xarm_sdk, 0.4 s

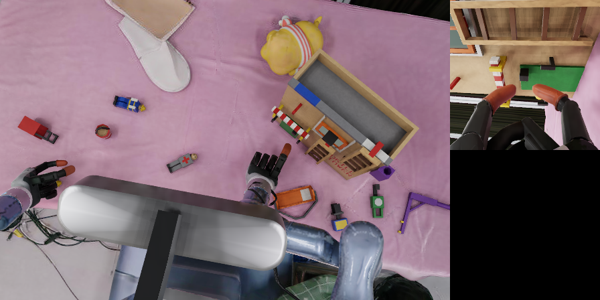R 454 -151 94, 96 -26 8, 8 -2 -100, 21, tips 28 105 113, 23 122 138, 4 69 73, -14 77 67, -32 79 67. L 296 378 96, 61 -68 -40, 18 61 -77, 61, tips -17 83 130, -3 137 152, 7 71 81, 25 77 72, 45 80 77. Camera 228 -36 1111, 18 4 -98, 20 -98 0
right.set_servo_cartesian([454.4, -151.3, 94.1, -85.2, 0.0, -104.9])
right.set_gripper_position(172)
right.move_thumb(28.3, 104.7, 112.8)
right.move_index(22.6, 121.9, 137.7)
right.move_middle(3.6, 68.9, 73.3)
right.move_ring(-13.6, 77.4, 67.5)
right.move_little(-32.5, 79.4, 67.4)
left.set_servo_cartesian([295.8, 378.1, 96.1, -117.1, 29.7, -152.4])
left.set_gripper_position(524)
left.move_thumb(-16.5, 83.2, 130.0)
left.move_index(-3.5, 136.5, 151.8)
left.move_middle(7.0, 71.4, 80.7)
left.move_ring(24.7, 76.8, 71.6)
left.move_little(45.1, 79.7, 77.1)

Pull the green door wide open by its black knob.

right.set_servo_cartesian([464.3, -153.1, 95.9, -85.0, 0.3, -105.1])
right.set_gripper_position(219)
right.move_thumb(28.3, 105.2, 111.9)
right.move_index(22.6, 121.1, 137.5)
right.move_little(-32.5, 79.4, 67.3)
left.set_servo_cartesian([297.7, 429.9, 87.3, -125.4, 36.8, -157.2])
left.set_gripper_position(584)
left.move_thumb(-16.5, 84.0, 129.3)
left.move_index(-3.5, 136.4, 151.7)
left.move_ring(24.7, 76.8, 71.7)
